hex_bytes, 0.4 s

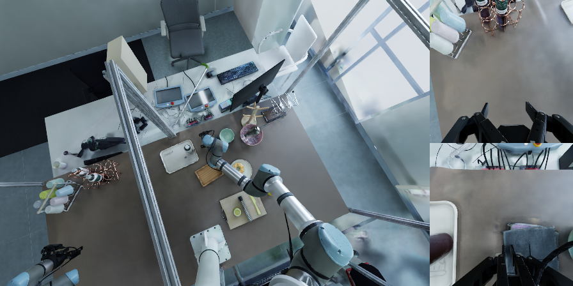R -66 1387 309, -4 99 10, 92 0 38, 16. L -921 1157 -439, 0 99 14, 100 -1 7, 88. Camera 1409, 0 97 23, 100 0 0

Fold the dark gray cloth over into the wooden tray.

80C8097A780D808802FFF800800800800800800002
